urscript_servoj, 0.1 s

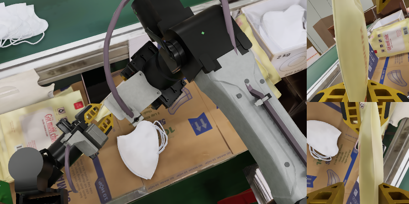R joints 21 99 111 -82 -16 -105, 328 -23 275, 21 38 -90, 73 54 41, 33. L joints -4 83 20 67 49 26, 328 52 204, 60 -80 4, -69 -54 -48, 11. Camera 59 7 806, 41 -9 -91, -21 -98 0
servoj([0.3627, 1.7248, 1.9406, -1.4296, -0.2823, -1.8245]) # right
rq_move(166) # right
servoj([-0.0710, 1.4538, 0.3553, 1.1693, 0.8573, 0.4458]) # left
rq_move(224) # left

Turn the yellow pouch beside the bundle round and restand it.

servoj([0.3188, 1.7233, 2.0570, -1.5139, -0.3046, -1.8581]) # right
rq_move(92) # right
servoj([-0.1443, 1.4679, 0.3385, 1.1834, 0.7267, 0.4409]) # left
rq_move(239) # left
